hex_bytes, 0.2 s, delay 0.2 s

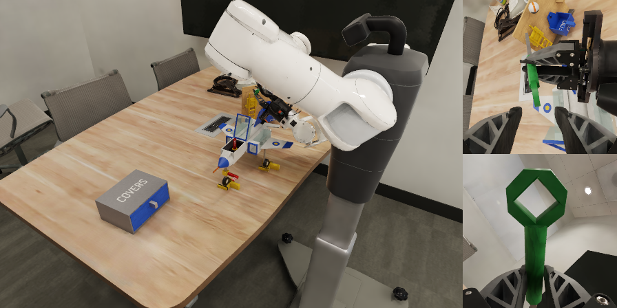R 103 459 1116, -71 -44 55, 63 -74 22, 14. L 106 401 1005, -17 68 71, 67 61 -42, 32. Camera 744, 0 56 83, 100 0 0

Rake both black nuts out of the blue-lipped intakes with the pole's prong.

800800800800800800FFF81B8038238457D778E9A7
